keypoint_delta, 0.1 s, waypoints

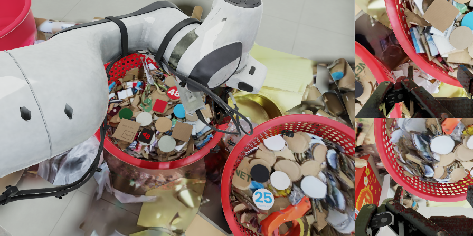R 412 470 60, 16 86 48, -94 -2 35, 88. L 95 569 336, 0 100 0, -30 0 95, 63. Camera 876, 0 87 49, 100 0 0

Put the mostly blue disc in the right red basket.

L471519530510500498488500502
